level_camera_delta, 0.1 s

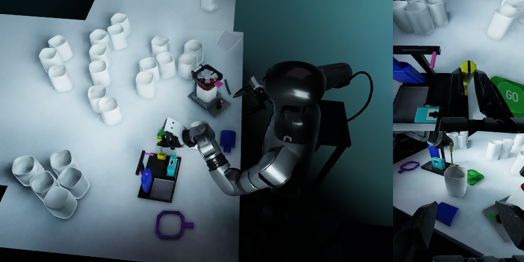R 165 953 767, -87 37 -32, -34 1 94, 79. L -121 971 618, -86 48 14, 16 -1 99, 16. Camera 1090, 0 83 56, 100 0 0

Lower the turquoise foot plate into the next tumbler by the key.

R500500500500500500501 L500512501500500500485
